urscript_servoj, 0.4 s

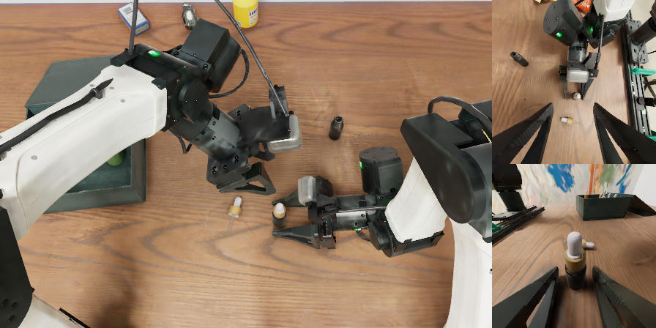R joints 16 126 28 53 -69 -42, 243 -15 20, -2 97 -25, 100 1 -2, 49. L joints -26 97 72 -52 36 54, 266 7 155, -10 -60 -79, -99 -4 16, 56. Camera 6 -4 711, 44 7 -90, 5 -100 -5
servoj([0.2795, 2.1963, 0.4964, 0.9248, -1.2115, -0.7294]) # right
rq_move(116) # right
servoj([-0.4586, 1.6925, 1.2570, -0.9140, 0.6257, 0.9448]) # left
rq_move(98) # left

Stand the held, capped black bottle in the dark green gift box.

servoj([0.1955, 2.0977, 0.4972, 0.6554, -1.2601, -0.9165]) # right
rq_move(115) # right
servoj([-0.6265, 1.5959, 1.1592, -0.8124, 0.2485, 0.1623]) # left
rq_move(97) # left
